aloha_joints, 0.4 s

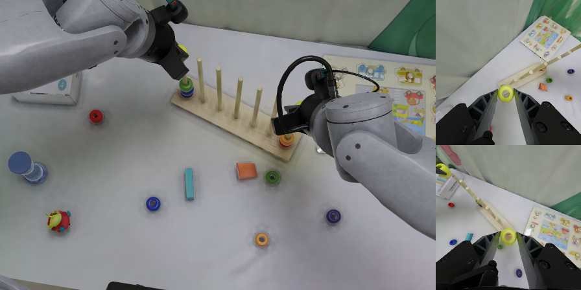R joints -16 -25 12 -126 130 45 -58, 410 -128 251, 45 20 -87, 41 -91 0, 27. L joints -19 -44 27 -101 -108 48 8, 476 93 247, 31 -31 -90, -70 -71 0, 27. Camera 81 -39 1092, 28 4 -96, 16 -99 0
[-0.329, -0.765, 0.478, -1.766, -1.893, 0.845, 0.139, 0.35, -0.279, -0.442, 0.202, -2.202, 2.276, 0.788, -1.010, 0.35]

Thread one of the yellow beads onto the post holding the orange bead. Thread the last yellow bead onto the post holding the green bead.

[-0.390, -0.808, 0.569, -1.719, -1.887, 0.795, 0.067, 0.00, -0.224, -0.473, 0.148, -2.156, 2.264, 0.784, -0.981, 0.00]
